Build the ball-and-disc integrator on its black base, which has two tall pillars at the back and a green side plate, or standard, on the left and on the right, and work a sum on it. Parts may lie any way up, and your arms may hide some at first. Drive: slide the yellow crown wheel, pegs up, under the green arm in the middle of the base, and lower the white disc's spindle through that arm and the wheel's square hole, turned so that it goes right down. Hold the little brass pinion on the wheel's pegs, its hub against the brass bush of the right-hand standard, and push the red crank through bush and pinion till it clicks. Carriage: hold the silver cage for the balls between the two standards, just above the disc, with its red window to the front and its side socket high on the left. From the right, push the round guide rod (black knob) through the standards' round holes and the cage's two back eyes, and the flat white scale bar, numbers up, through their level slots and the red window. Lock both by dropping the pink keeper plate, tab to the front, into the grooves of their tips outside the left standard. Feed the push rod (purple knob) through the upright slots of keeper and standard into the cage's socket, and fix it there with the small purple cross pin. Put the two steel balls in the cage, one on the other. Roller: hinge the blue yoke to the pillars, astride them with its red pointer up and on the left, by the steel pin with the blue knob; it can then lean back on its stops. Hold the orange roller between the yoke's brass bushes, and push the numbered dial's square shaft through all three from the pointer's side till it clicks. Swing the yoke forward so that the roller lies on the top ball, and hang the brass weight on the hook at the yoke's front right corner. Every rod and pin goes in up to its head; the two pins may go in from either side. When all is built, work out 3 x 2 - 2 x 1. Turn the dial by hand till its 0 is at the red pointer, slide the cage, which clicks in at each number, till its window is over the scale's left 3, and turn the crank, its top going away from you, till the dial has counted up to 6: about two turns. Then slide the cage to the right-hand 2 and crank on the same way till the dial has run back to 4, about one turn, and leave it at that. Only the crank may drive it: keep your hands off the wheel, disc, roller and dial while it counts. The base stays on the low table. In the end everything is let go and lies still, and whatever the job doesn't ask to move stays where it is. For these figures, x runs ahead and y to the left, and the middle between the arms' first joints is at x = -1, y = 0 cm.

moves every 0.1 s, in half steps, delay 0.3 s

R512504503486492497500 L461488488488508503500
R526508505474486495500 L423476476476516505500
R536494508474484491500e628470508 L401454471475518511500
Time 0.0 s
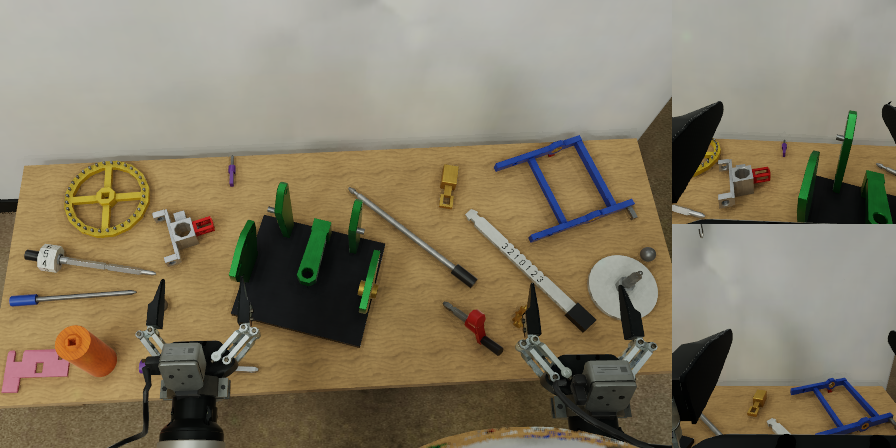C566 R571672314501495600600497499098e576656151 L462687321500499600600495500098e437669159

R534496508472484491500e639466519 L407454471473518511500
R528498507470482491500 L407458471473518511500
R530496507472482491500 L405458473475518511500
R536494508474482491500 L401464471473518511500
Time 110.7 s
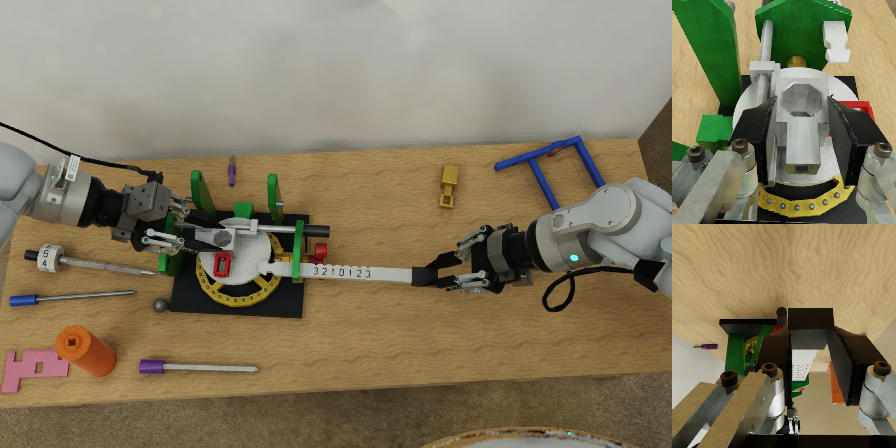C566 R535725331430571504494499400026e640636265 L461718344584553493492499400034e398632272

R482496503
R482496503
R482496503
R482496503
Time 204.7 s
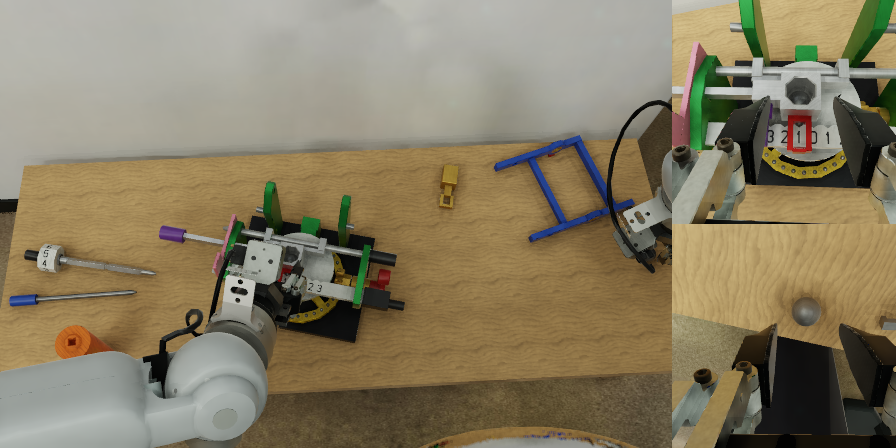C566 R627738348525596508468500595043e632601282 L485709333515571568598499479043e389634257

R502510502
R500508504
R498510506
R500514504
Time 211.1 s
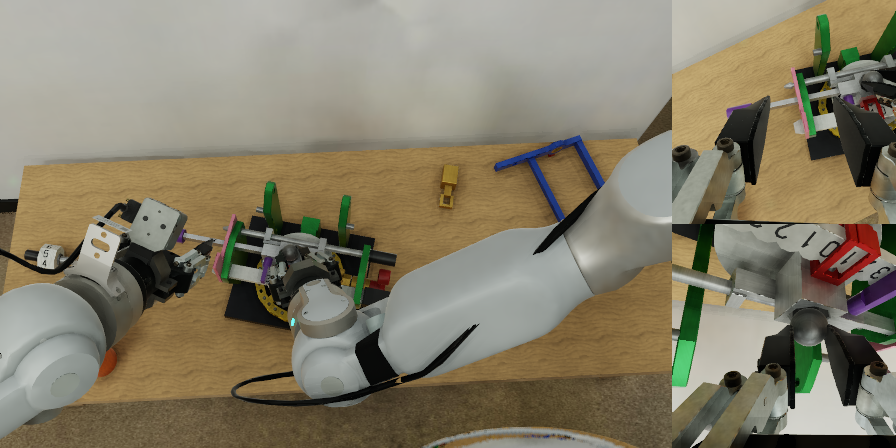C566 R485717339477570567405500468023e579619310 L460684332523575562591507459043e376611225

hold
hold
hold
R500502500500500500522 L455512520496480494500
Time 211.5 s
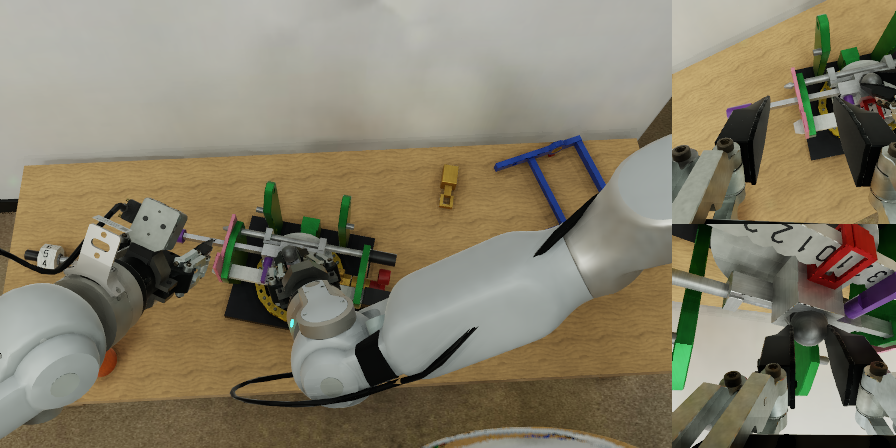C566 R485717339477570567405500468023e579620310 L460684332523575562591507459043e376611225

R498502500500500500522 L410524542495460488500
R509476478500498500518 L379532550494452490493
R520452453500496500506e534490496 L378536542494452492493
R555470477504482510487e609484477 L380538534492450490495
R590504510505468516487 L380540528492450490500
R637532533506478508490 L379542524492450492500
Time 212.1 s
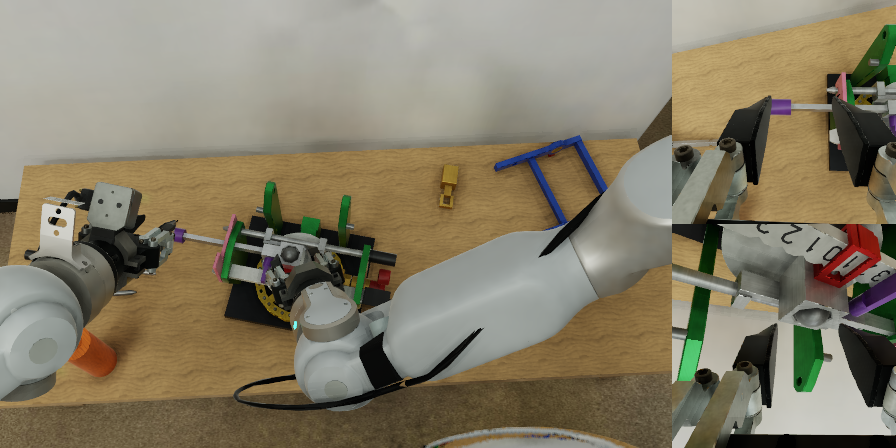C566 R487715337478570568405500468043e583619309 L444688340513575565599498483040e376611225

R629528532504488508500 L381544518491450490500
R622522538504496508500e616496426 L385546510489450489500
R624518546506504506500e602504423 L386546504489450489500
R624520548506508504500 L396546497489452489500e501520512
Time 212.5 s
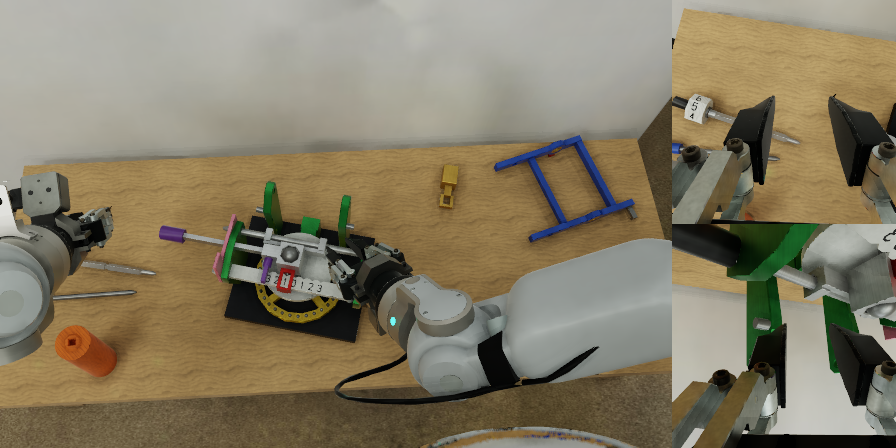C566 R508715341458563565413492452030e612615298 L418697346494579561596488524037e376612226

R620520548506508504500 L398548493489450489500e503522514
R624520550506510500500 L412548488489450487500
R626518550506510498500 L419548484487452487500
R624520546506510496500e543508444 L429548478487452485500
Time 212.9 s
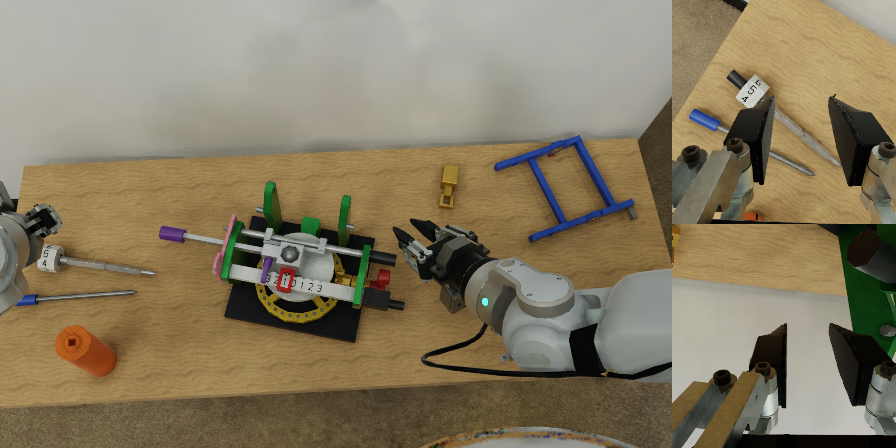C566 R532717351457558569412490454030e631614284 L397706345482585549580484558037e377614230

R626526544504510492500e539512446 L435548477487452485500
R624534534500510492500 L447546473485454483500
R622536534500508490500 L455544472483454481500
R621542526497506488500 L467542474483454481500
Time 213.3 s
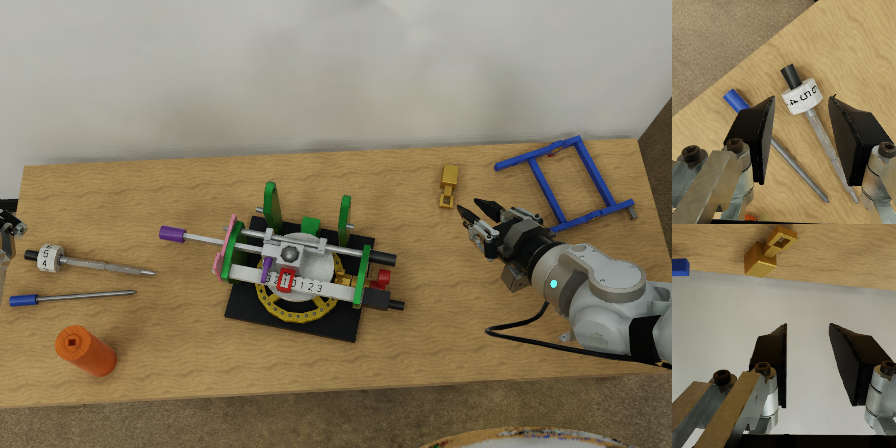C566 R554720360462556574409493459030e639613274 L385715341478591535557483581037e378617234

R621550518493506488500 L475542475483456481500e511542523
R604544511492506490500e511512479 L489536477485458479500e513550521
R586538506492506490500e509514482 L499534480485458477500
R554524505496504494500 L501524486487468481500
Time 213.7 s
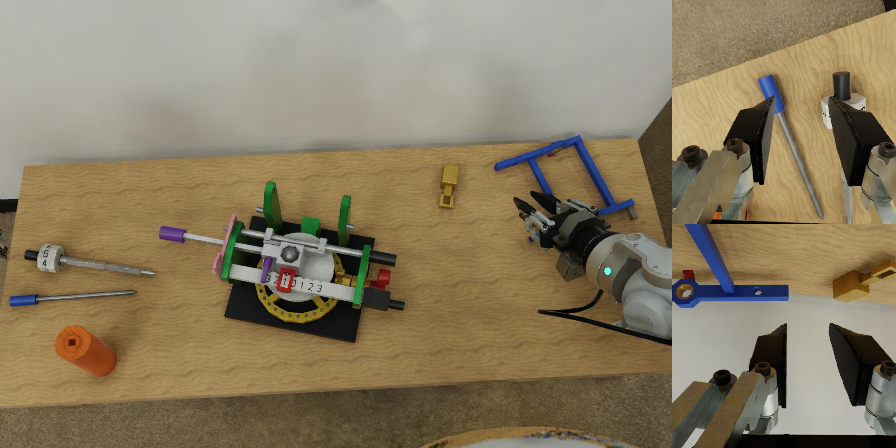C566 R578727366470559575407499463030e643614268 L378725335483597516525488596037e380621240

R532514506 L506520492491474484500
R514508501 L502512494494480490500
R504504500 L502508496496488494500
L500504496498494496500
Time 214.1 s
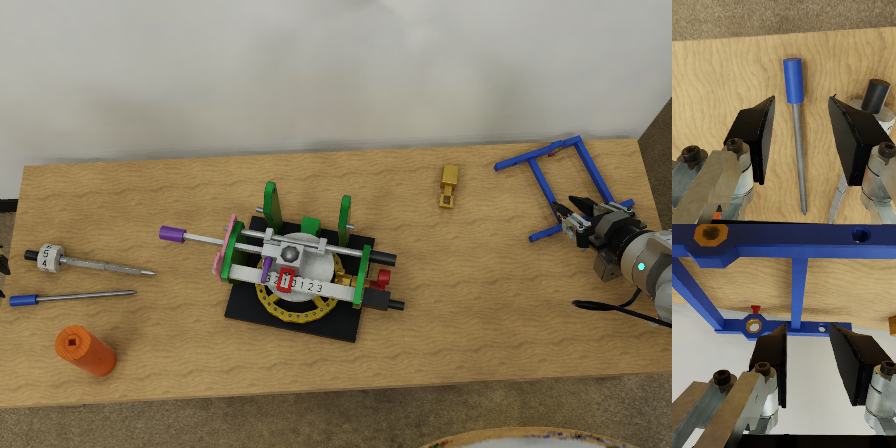C566 R593734367476563573406503466030e644616265 L379731331496600502497498600037e383632243

Le504516496
Le502512496
hold
hold
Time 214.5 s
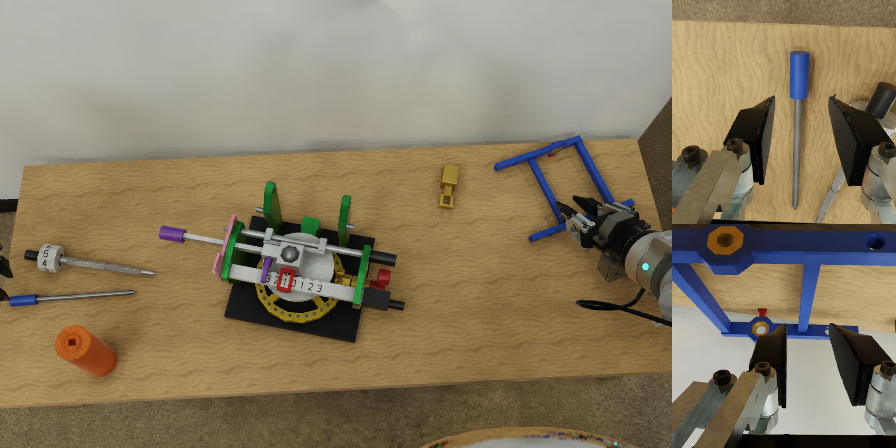C566 R594735367476563574406503466030e644616265 L379732331499600501491499600037e384636244

hold
R495516514498498502500 L500524500
R493530526 L500542500
R497528530498500502500 L502544496
R499524524 L498534496e512538495
